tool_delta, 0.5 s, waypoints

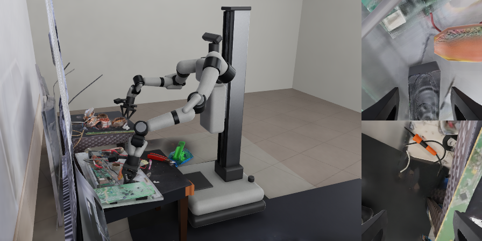R -361 702 2008, -26 94 -21, -64 -1 77, 57. L -241 767 1306, -25 97 1, 8 1 100, 46. Base. Camera 840, 0 34 94, 100 0 0

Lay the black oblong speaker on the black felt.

R500500500500500500501 L500501508500500500502 B500500500
